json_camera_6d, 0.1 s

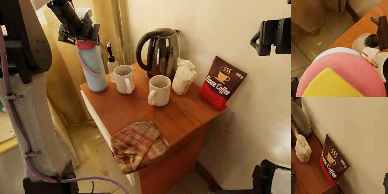R 308 -134 404, 1 -21 98, 100 -4 -2, 90. L -224 -207 645, 10 29 95, 99 5 -12, 88. Camera 510, -3 -72 -69
{"right": {"position": [0.308, -0.134, 0.404], "rotation": [-0.041, -0.977, -0.208, 0.999, -0.038, -0.018], "gripper": 0.090}, "left": {"position": [-0.224, -0.207, 0.645], "rotation": [0.081, -0.957, 0.278, 0.992, 0.050, -0.115], "gripper": 0.088}}

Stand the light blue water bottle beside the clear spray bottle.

{"right": {"position": [0.298, -0.140, 0.410], "rotation": [-0.041, -0.979, -0.200, 0.999, -0.038, -0.019], "gripper": 0.090}, "left": {"position": [-0.224, -0.206, 0.642], "rotation": [0.082, -0.954, 0.287, 0.992, 0.051, -0.114], "gripper": 0.090}}
